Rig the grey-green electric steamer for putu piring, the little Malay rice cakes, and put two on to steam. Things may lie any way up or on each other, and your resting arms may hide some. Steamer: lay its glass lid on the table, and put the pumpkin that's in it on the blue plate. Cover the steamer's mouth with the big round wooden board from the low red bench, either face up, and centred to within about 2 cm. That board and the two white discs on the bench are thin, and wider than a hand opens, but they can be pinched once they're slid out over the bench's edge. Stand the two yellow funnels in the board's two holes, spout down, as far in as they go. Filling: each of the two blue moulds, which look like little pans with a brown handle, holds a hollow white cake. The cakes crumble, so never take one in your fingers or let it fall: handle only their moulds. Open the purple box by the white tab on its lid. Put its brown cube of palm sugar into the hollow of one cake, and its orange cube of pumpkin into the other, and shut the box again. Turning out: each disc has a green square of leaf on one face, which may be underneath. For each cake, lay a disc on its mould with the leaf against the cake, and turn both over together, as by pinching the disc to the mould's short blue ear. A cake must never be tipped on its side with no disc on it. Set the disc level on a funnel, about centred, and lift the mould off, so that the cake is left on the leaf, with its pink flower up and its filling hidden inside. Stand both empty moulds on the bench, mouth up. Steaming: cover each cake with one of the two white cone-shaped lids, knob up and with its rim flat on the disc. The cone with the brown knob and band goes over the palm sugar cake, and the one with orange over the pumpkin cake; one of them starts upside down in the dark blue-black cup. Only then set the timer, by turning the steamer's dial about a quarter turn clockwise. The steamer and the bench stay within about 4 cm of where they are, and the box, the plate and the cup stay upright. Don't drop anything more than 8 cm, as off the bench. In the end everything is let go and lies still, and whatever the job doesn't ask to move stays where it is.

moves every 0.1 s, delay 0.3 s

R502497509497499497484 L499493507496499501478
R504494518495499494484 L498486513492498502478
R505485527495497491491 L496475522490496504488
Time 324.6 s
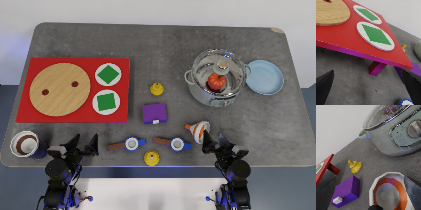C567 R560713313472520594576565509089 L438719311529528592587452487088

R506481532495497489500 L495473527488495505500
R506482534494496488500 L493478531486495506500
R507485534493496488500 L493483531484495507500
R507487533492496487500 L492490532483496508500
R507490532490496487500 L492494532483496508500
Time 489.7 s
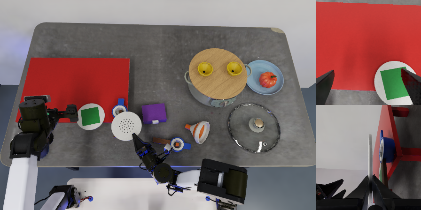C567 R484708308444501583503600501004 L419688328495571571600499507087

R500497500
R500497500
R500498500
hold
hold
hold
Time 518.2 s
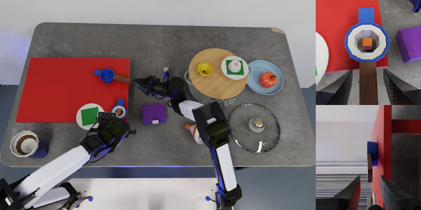C567 R481716369404500528500600500025 L466717324505577563600498494039

hold
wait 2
R502494494500502500507 L497487496
R504488487500505500507 L495474491500499500500
R505481481500509500500 L483475491498496500500
R505479478500512500500 L472486491495494501500
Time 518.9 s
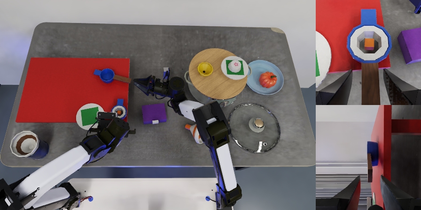C567 R482716368404500528500600499028 L465716323504577564600499495039

R503479475501513500500 L465495491494493501500
R502481474501514500500 L466497492494494500500
R499483474501514500500 L466498492494493499489
R498485474501515500500 L467500491493492499489
R495488472500515500500 L467501490493491498493
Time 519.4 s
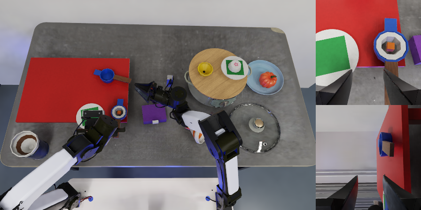C567 R483706356410500543499600499032 L453707321498579562600499505039

R493490472500515499500 L467500490494490498500
R490493472500515499500 L467499490494490498500
R489497473500515499500 L467499490494490498500
R488502473499514499500 L468499491494490497500
R487502474499514499500 L468499491494490497500
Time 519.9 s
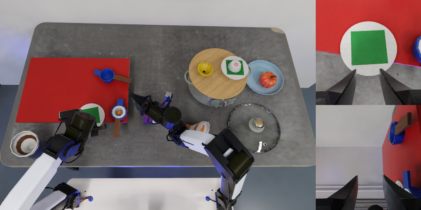C567 R479698341421498561498600500032 L435706317489584554597498523029

R486501474500514499500 L468499491494490497500
R486501474500514498500 L468499490494490497500
R485503474500514498500 L469499490495491497500
R484505475499514498500 L469499491495491497500
R482508476499515498500 L469499492494491497500
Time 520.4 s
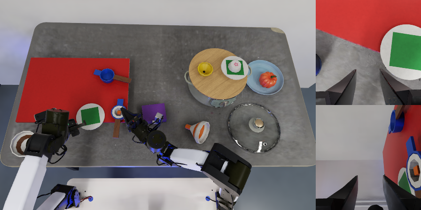C567 R471697326434499575498600500032 L418705313482588544590497543029

R482510478500515498500 L469499492494490497500
R480514480499515497500 L470499492495490497500
R480515482499516498500 L470499492495490496500
R478518485499516497500 L472499493496491496500
R479521488500515496500 L476500494496493497500
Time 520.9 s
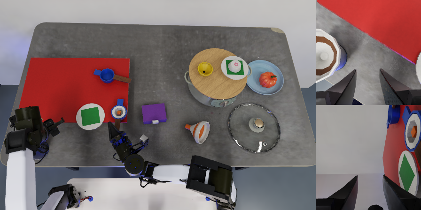C567 R460699314451499587497600500032 L401704308477592533580498560029

R488515494500510496500 L488500496498497498500
R491515497500508496500 L497500499
R488514498500508497500 L502500500
R487517497499507496500 L503500501
R491514496499506496500 L503500501
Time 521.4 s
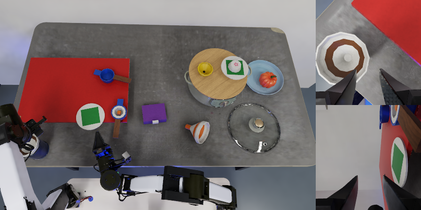C567 R450705309468499595496600500032 L390704306476594526573500568029

R493512498500505496500 L503501500
R494513499500504496500 L503501501
R495512499500503496500 L502501500
R495510499500503497500
R495510499499503496500
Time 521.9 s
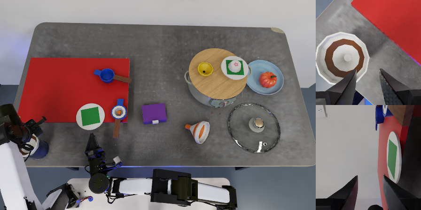C567 R445709308476499597497600500032 L391704306477594526573499568029

R496510499499503496500
R496510499500503496500
R498510499500502497500
R500507499500501496500
R501504499500501497500
